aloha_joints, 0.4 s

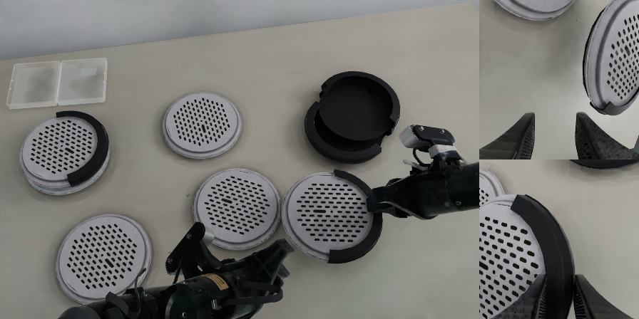R joints -24 90 -34 48 47 -60, 261 -287 83, 30 48 -82, 6 -87 -49, 22. L joints -62 103 -50 -62 0 -33, 170 -98 95, 29 -60 -75, 34 -67 66, 32. Camera 7 -28 709, 50 -8 -86, -16 -99 0
[-1.076, 1.796, -0.881, -1.085, -0.005, -0.572, 0.32, -0.422, 1.567, -0.602, 0.841, 0.823, -1.049, 0.22]

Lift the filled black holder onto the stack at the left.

[-1.150, 1.693, -0.695, -0.842, -0.235, -0.997, 0.33, -0.150, 1.556, -0.624, 0.928, 0.680, -0.819, 0.00]
